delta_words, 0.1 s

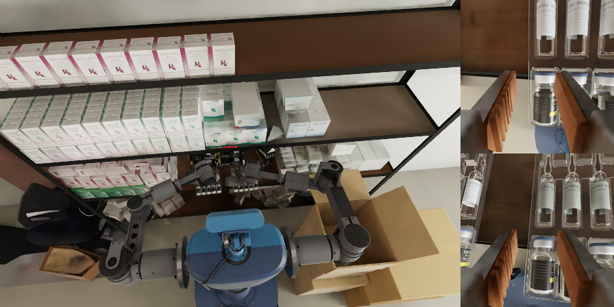R 13 1191 627, -22 86 47, 97 15 17, 25. L -196 1195 614, -19 96 19, 98 17 10, 24. Camera 1278, -1 83 56, 100 1 0

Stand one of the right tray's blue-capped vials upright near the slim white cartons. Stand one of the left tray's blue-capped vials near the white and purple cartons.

R left 1 down 3 away 1 tipnear 2 cw 2 tipleft 1 close 2 L down 3 tipaway 0 close 1
